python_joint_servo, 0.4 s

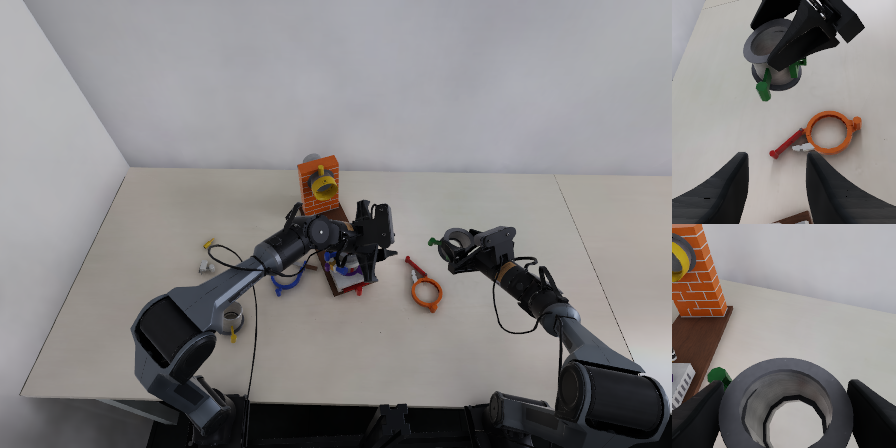R joints -17 78 -30 -69 -39 53, 354 -230 192, 81 44 -38, 44 -89 -8, 72. L joints -44 94 -75 -38 34 77, 302 -59 252, 30 -71 -63, -94 -10 -33, 32. Camera -117 41 929, 57 2 -82, 3 -100 0
right.servo_j([-0.303, 1.355, -0.526, -1.202, -0.675, 0.917])
right.gripper.move(0.072)
left.servo_j([-0.761, 1.646, -1.307, -0.669, 0.600, 1.346])
left.gripper.move(0.032)

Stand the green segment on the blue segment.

right.servo_j([-0.172, 1.269, -0.477, -1.081, -0.718, 0.797])
right.gripper.move(0.061)
left.gripper.move(0.033)
